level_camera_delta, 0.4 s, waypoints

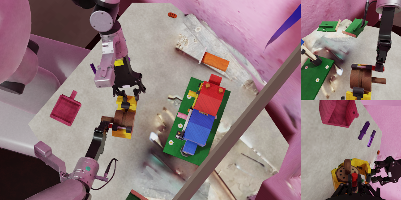R -124 1265 150, 23 60 77, 10 -80 59, 11. L -55 1255 235, 22 70 -68, -97 24 -7, 26. Camera 1343, 0 98 18, 100 0 0

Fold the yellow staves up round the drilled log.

R500500500500500500489 L498493489500500500501
